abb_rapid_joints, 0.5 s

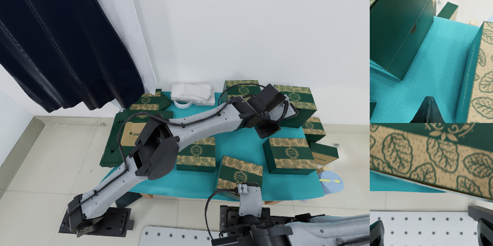R joints 102 75 37 -58 29 103, 46 -136 54, 49 2 -87, 1 -100 -2, 84. L joints -59 150 138 -32 7 11, 327 -280 91, 26 -68 -69, -95 -31 -4, 0. Camera -22 6 623, 55 5 -83, 5 -100 -3
T_ROB_R: MoveAbsJ [102.3,75.0,37.0,-57.6,29.1,103.5], vmax, fine, tool0;
T_ROB_R: g_MoveTo 84.2;
T_ROB_L: MoveAbsJ [-59.0,150.5,138.1,-31.9,7.3,10.5], vmax, fine, tool0;
T_ROB_L: g_MoveTo 0.0;

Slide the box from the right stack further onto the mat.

T_ROB_R: MoveAbsJ [92.1,74.1,33.3,-51.3,29.4,91.9], vmax, fine, tool0;
T_ROB_R: g_MoveTo 85.3;
